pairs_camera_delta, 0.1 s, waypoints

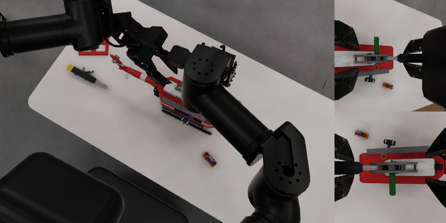R 138 -42 995, 10 30 95, 47 -86 22, 24. L 14 -107 1004, 59 50 63, -48 85 -23, 33. Camera 1179, 0 -26 -97

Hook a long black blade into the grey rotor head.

R: position x=+6 y=+7 z=+8 rotation rx=+4.2 ry=-7.9 rz=+2.6 grip=-23 | L: position x=+0 y=+0 z=+1 rotation rx=-0.1 ry=+0.1 rz=+0.4 grip=+1
